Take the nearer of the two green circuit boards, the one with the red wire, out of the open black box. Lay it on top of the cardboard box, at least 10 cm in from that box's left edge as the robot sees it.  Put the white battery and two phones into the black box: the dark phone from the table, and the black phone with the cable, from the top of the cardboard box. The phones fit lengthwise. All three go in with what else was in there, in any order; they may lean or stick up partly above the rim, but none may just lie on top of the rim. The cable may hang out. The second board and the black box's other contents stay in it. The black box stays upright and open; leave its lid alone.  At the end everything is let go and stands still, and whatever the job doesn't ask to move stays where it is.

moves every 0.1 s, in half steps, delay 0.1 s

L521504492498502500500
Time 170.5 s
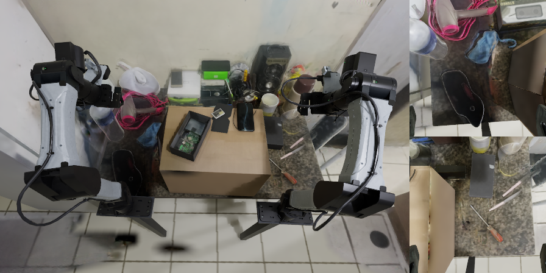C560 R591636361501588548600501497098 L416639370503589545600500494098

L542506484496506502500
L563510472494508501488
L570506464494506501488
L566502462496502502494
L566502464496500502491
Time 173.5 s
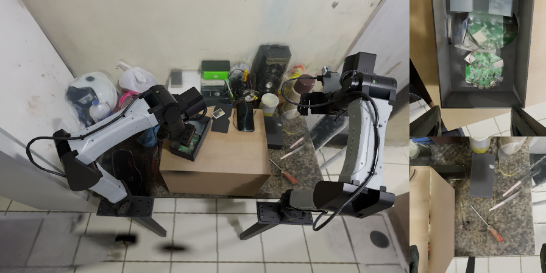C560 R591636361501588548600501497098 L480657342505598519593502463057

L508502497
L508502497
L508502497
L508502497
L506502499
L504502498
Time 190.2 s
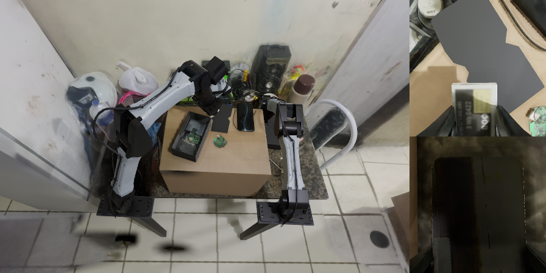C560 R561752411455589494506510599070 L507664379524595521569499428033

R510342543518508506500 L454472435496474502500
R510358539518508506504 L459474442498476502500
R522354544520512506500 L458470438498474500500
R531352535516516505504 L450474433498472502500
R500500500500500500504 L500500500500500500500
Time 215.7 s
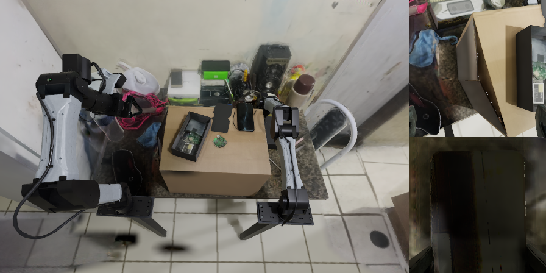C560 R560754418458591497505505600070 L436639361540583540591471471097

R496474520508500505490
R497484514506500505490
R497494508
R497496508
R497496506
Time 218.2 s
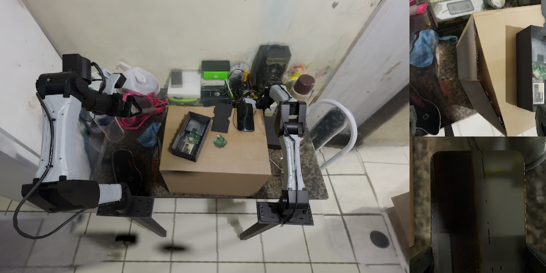C560 R561729422457590503507500600070 L436639361540583540591471471097

R556380485492534499490
R552388483490536501490
R540382486496538502490
R532368497504542500490
R522352496508544501490
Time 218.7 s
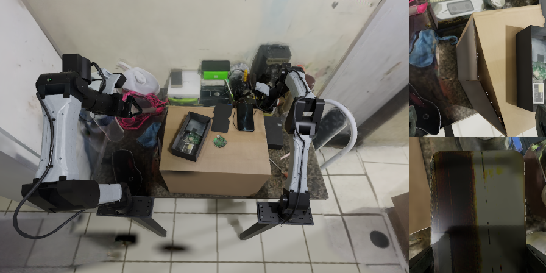C560 R570702421457590512527500596070 L436639361540583540591471471097

R515352487506546503490
R508368481502546504490
R506378478500548504490
R487400471497552506490
R467410465499554508490
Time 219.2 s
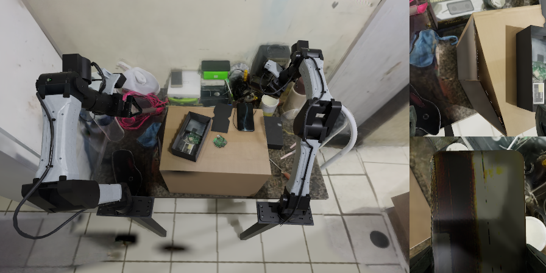C560 R571671420460586531551492586070 L436639361540583540591471471097

R444440453495550510490
R427474445489546513490
R429504445483544512490
R435518448481544512490
R438518450483544510490
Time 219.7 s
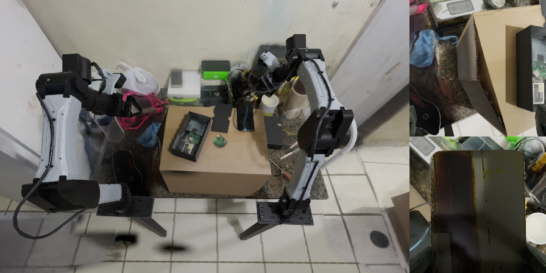C560 R559657411463583542571496570070 L436639361540583540591471471097

R436512450487542511490
R455510462489536507490
R457510462489536507490
R455514462489538507490
R444516455489540507490
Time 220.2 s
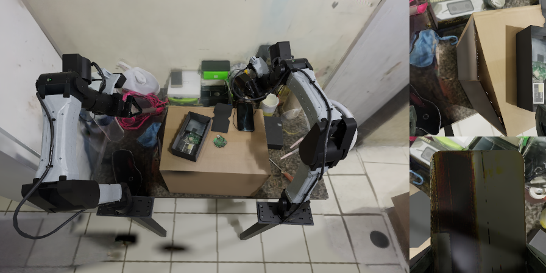C560 R545656402464582545583506556070 L436639361540583540591471471097

R457514466491534505490
R459512466491536505490
R459514466491540505490
R446514457491542505490
R459512468494536503490
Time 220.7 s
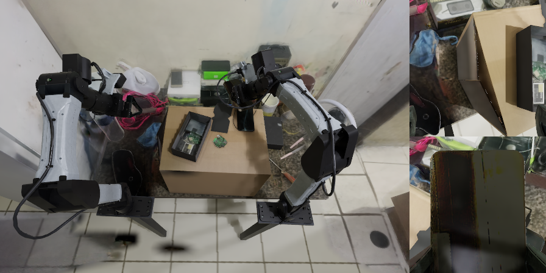C560 R532656392465582546590514542070 L436639361540583540591471471097

R463512470496538504490
R463514470496542504490
R450516459495542506490
R463514470498536504490
R466514475498540504490
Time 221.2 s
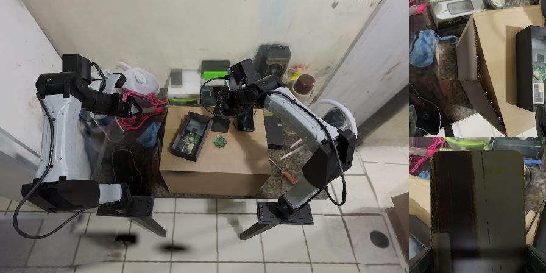C560 R519656383467581548594521528070 L436639361540583540591471471097

R464512473498544504490
R449514463498544504490
R464512475500538502490
R468514479500540502490
R462514480500544502490
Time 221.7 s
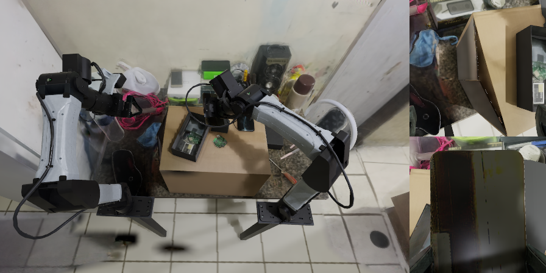C560 R507655373470581551595529510070 L436639361540583540591471471097

R446514473498544502490
R455512486500538502490
R461514492502540502490
R467512493504540500490
R461512490504536500490
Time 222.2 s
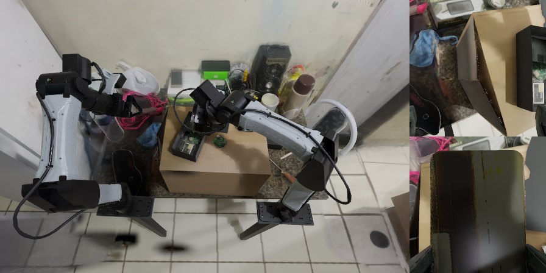C560 R497656365474582551594534494070 L436639361540583540591471471097

R466514495506532499490
R474514502506530497490
R485512509507524495490
R487512509509522495490
R489512509509520495490
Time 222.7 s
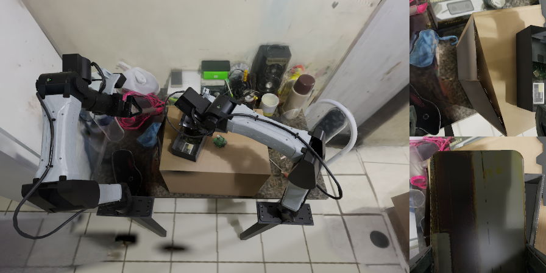C560 R491656360477582552591537482070 L436639361540583540591471471097

R487514507509518493490
R487516507507516493490
R487516509507516491490
R487516509509516491490
R491514511509514491490
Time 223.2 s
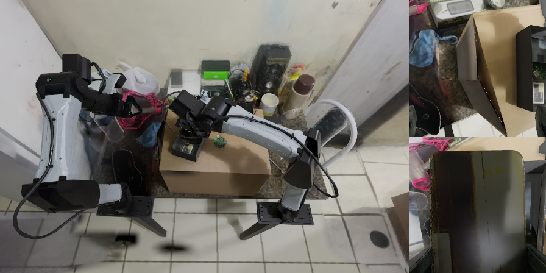C560 R487655358478582553589539477070 L436639361540583540591471471097

R497516512509512491490
R500514516509510491490
R500514516511508489490
R500514516511508489490
R500514516511508489490
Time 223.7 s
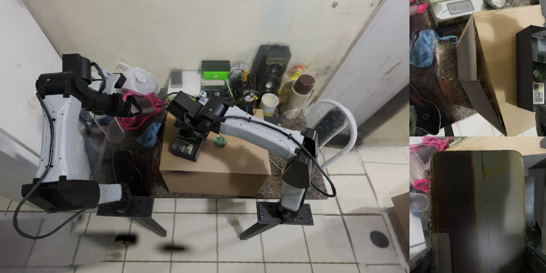C560 R487656358479582553589539475070 L436639361540583540591471471097

R500512516509506491490
R503506512507506493490
R503498508506504497490
R502496504
hold
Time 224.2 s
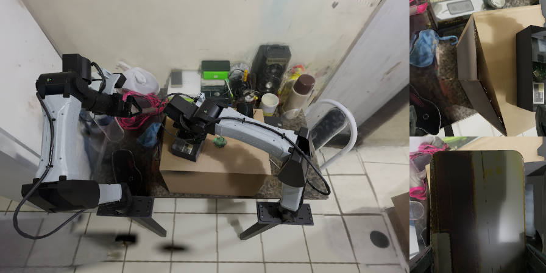C560 R487657360484581557589536474070 L436639361540583540591471471097

hold
hold
hold
R501514486496502496490
R502526476493504489490
R501536472493504487490
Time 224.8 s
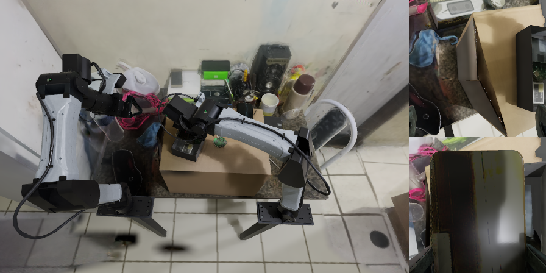C560 R488658358487582556590533473070 L436639361540583540591471471097

R498542480495506489490
R499538490497506494490
R502540498496504496490
R504542500498502496490
R506546501499502494490
